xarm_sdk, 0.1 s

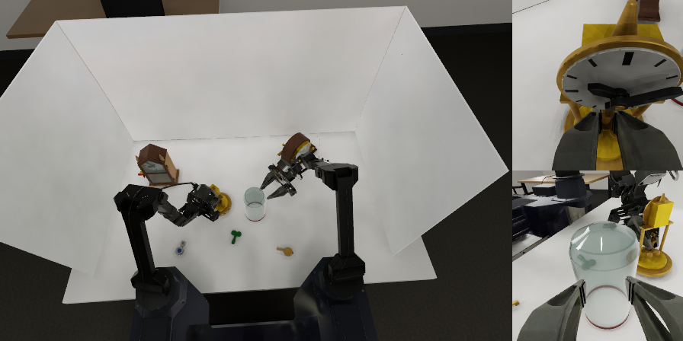R 339 -77 121, -50 83 -25, 86 51 -2, 41. L 354 127 57, 62 -55 -56, -66 -75 1, 8. Camera -163 -31 1092, 53 -1 -85, -6 -100 -2
right.set_servo_cartesian([338.5, -76.6, 120.6, -175.5, -75.5, 116.6])
right.set_gripper_position(518)
left.set_servo_cartesian([354.0, 127.5, 57.4, 179.1, -55.6, -40.4])
left.set_gripper_position(102)

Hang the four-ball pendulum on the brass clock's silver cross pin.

right.set_servo_cartesian([338.4, -76.6, 120.6, -175.5, -75.5, 116.6])
right.set_gripper_position(507)
left.set_servo_cartesian([354.1, 127.4, 57.2, 179.1, -55.8, -40.4])
left.set_gripper_position(301)
